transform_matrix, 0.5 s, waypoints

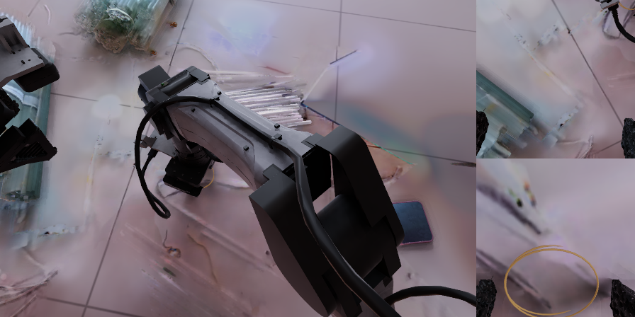R 354 48 13, -1 -1 -100, 91 -42 -1, 80. L 336 259 218, 17 -19 -97, -72 -70 0, 93. Camera 122 -7 581, 42 -3 -91, -3 -100 2
right matrix: 0.419 0.908 -0.010 0.354 0.908 -0.419 -0.006 0.048 -0.010 -0.006 -1.000 0.013; gripper: 0.080
left matrix: 0.675 -0.717 0.174 0.336 -0.692 -0.697 -0.186 0.259 0.255 0.005 -0.967 0.218; gripper: 0.093

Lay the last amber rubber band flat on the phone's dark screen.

right matrix: 0.419 0.908 0.011 0.358 0.908 -0.419 0.016 0.051 0.019 0.003 -1.000 0.021; gripper: 0.055
left matrix: 0.675 -0.717 0.176 0.335 -0.692 -0.697 -0.186 0.259 0.255 0.004 -0.967 0.218; gripper: 0.094
